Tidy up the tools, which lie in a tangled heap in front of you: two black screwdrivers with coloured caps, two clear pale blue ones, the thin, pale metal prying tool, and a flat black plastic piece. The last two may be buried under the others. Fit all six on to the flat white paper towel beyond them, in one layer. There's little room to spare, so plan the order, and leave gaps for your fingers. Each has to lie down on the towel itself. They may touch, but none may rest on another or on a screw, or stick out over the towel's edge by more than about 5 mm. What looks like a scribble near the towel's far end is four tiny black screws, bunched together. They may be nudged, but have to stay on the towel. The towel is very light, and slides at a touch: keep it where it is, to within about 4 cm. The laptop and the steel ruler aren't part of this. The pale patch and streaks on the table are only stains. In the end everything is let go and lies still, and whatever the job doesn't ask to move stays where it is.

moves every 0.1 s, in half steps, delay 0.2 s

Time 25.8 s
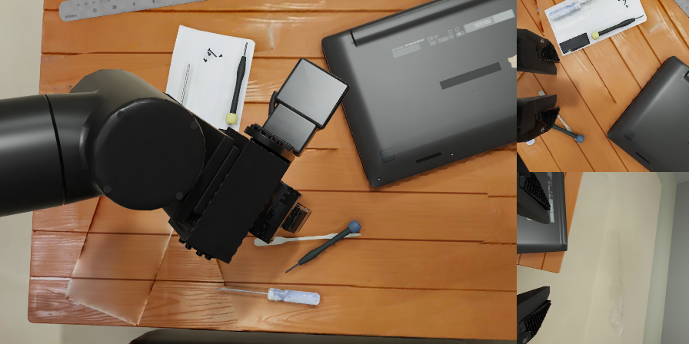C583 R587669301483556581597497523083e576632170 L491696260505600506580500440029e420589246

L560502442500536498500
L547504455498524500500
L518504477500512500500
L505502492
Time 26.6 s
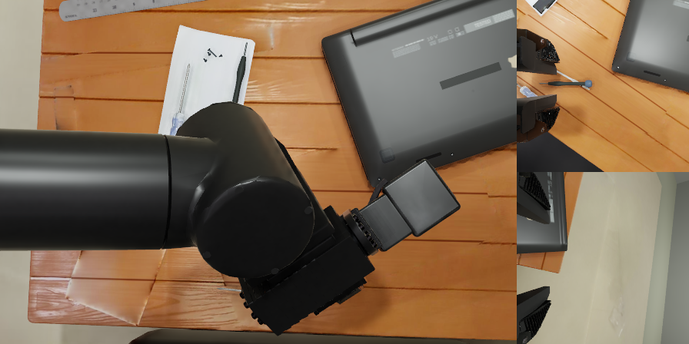C583 R587669301483556581597497523083e576632170 L506696247508600505555500416029e432591248

L508522503502500496488
L517544511505502490488
L515562509505502492491
L512570505506500494500
L508554501e511538479
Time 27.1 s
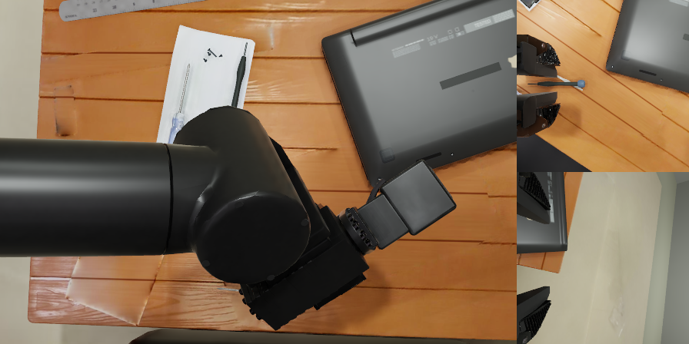C583 R587669301483556581597497523083e576632170 L508701249512599508554500416019e433594246

L504534498e509530483
L506512500
L506502500
hold
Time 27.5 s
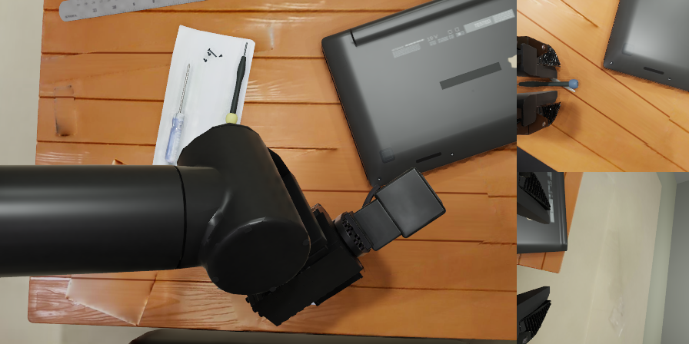C583 R587669301483556581597497523083e576632170 L509711249514599510555500416018e434600243

hold
hold
hold
hold
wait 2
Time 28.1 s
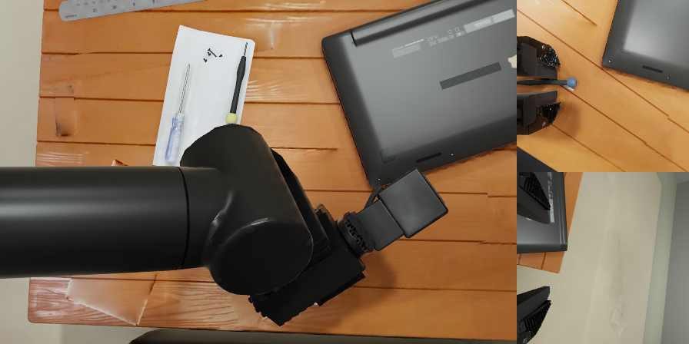C583 R587669301483556581597497523083e576632170 L510711249514598510554500416018e434600243

L500500502500500500482
L500500500500500500482
L500500500500500500488
L500500500500500500493
L500484500500502500493
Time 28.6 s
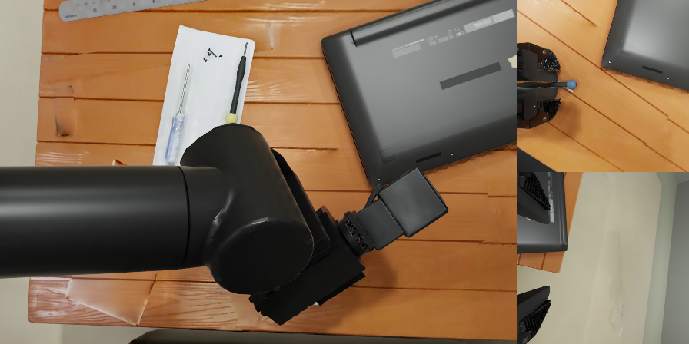C583 R587669301483556581597497523083e576632170 L510711249514599510555500416008e434600243

L500466500500502500493
L484446523500494500493e466484504
L467434546500486500493e452478505
L443458578500474500493
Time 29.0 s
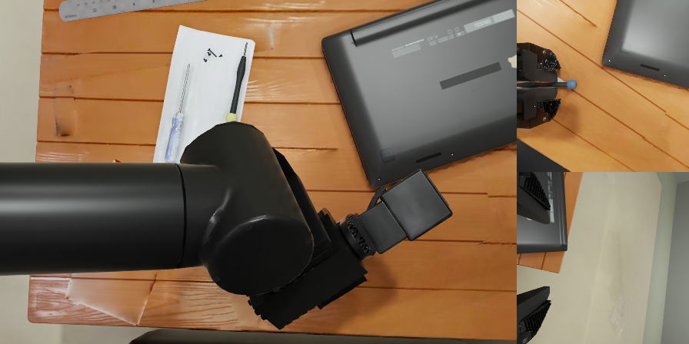C583 R587669301483556581597497523083e576632170 L509707249514599509554500416008e433599244

L428484595500466500493
L415502604500458502493
L417500602500456500493
L421500600500456500493
